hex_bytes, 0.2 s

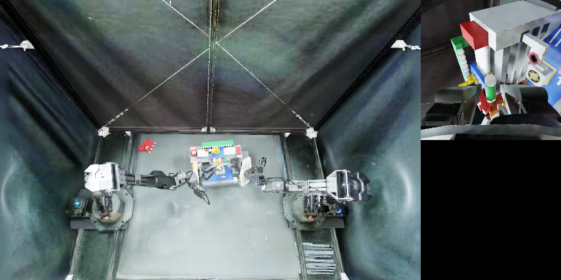R 120 1050 397, -59 44 68, 4 85 -52, 25. L 59 1043 367, 93 9 35, -3 -95 32, 13. Camera 1219, 3 90 43, 100 -3 0

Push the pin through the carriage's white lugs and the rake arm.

7F28077EC8008008009398047F47FD800800800FFF
